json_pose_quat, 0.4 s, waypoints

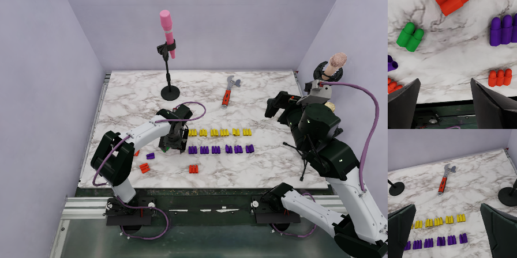R 242 -251 403, 99 -4 -15, -7 -98 -18, 87. L 234 130 70, 17 1 -99, -17 -98 -4, 64. Camera -174 46 947, 51 -1 -86, -1 -100 0
{"right": {"position": [0.242, -0.251, 0.403], "rotation": [0.046, -0.754, 0.085, -0.649], "gripper": 0.087}, "left": {"position": [0.234, 0.130, 0.070], "rotation": [0.013, -0.993, 0.088, -0.082], "gripper": 0.064}}

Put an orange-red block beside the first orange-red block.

{"right": {"rotation": [0.046, -0.754, 0.086, -0.650]}, "left": {"position": [0.363, 0.248, 0.071], "rotation": [-0.022, -0.950, 0.309, -0.042], "gripper": 0.065}}
